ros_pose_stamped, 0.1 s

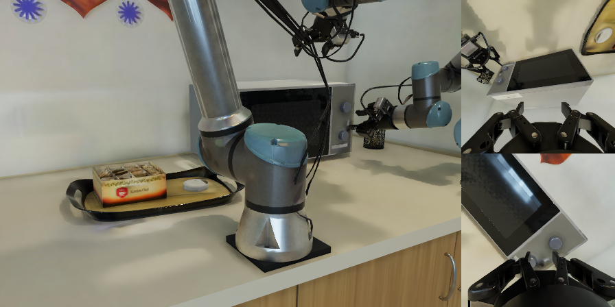R 413 -234 156, 98 6 -18, 18 -63 75, 56. L 370 22 381, 75 -15 -64, 20 98 1, 87. Camera -603 833 372, 85 -47 -23, -49 -87 0
right_pose: {position: {x: 0.4129, y: -0.2336, z: 0.1563}, orientation: {x: 0.686, y: 0.346, z: 0.589, w: 0.251}}
right_gripper: {position: 0.0555}
left_pose: {position: {x: 0.3697, y: 0.0223, z: 0.3813}, orientation: {x: 0.091, y: 0.902, z: -0.040, w: 0.420}}
left_gripper: {position: 0.0870}

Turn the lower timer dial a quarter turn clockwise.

right_pose: {position: {x: 0.4129, y: -0.2332, z: 0.1596}, orientation: {x: 0.685, y: 0.348, z: 0.589, w: 0.251}}
right_gripper: {position: 0.0559}
left_pose: {position: {x: 0.3697, y: 0.0224, z: 0.3811}, orientation: {x: 0.092, y: 0.902, z: -0.039, w: 0.420}}
left_gripper: {position: 0.0873}
